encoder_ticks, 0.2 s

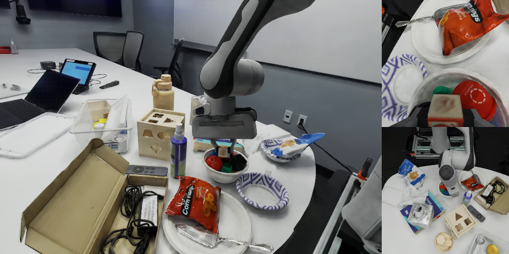R joints 18 17 -8 -142 21 139 -71, 394 88 111, -33 14 -93, 90 33 -27, 28. Camera 81 568 459, 62 -64 -44, -70 -71 6
2257,2246,1955,437,2287,3627,1237,28

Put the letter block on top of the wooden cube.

2266,2148,1933,418,2230,3551,1289,21
